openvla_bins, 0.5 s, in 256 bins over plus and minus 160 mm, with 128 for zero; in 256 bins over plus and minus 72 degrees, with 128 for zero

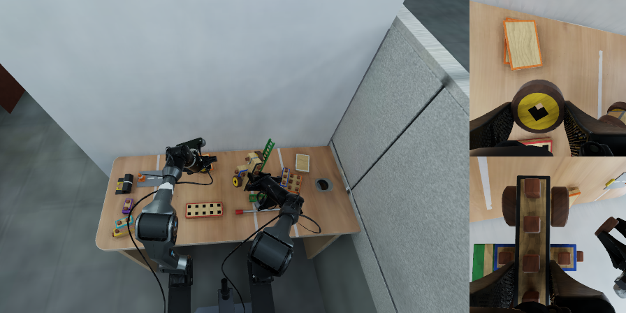R 75 75 981, -54 -38 75, -84 14 -53, 31. L -130 46 1014, 25 24 94, 94 -28 -18, 51. Camera 1026, 0 -56 -83

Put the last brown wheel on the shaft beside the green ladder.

128 128 128 128 128 128 0 161 88 49 125 149 52 27
